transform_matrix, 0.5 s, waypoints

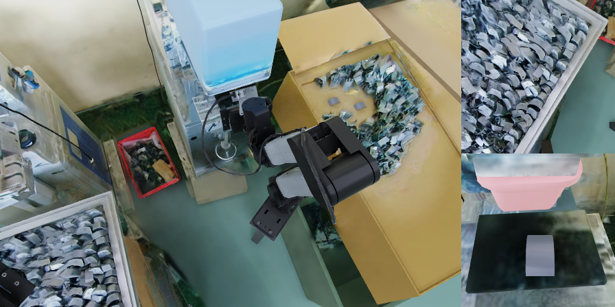R 266 -381 54, 73 -51 -45, -57 -82 1, 98. L 270 271 296, 44 0 -90, 1 -100 0, 98. Camera 0 22 808, 23 -32 -92, -79 -61 1
right matrix: 0.380 -0.565 0.732 0.266 -0.246 -0.825 -0.509 -0.381 0.891 0.013 -0.453 0.054; gripper: 0.098
left matrix: 0.898 0.006 0.439 0.270 0.006 -1.000 0.001 0.271 0.439 0.002 -0.898 0.296; gripper: 0.098

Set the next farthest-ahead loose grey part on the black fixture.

right matrix: 0.383 -0.565 0.731 0.263 -0.249 -0.825 -0.507 -0.378 0.890 0.012 -0.457 0.051
left matrix: 0.898 0.006 0.440 0.271 0.006 -1.000 0.001 0.272 0.440 0.002 -0.898 0.296
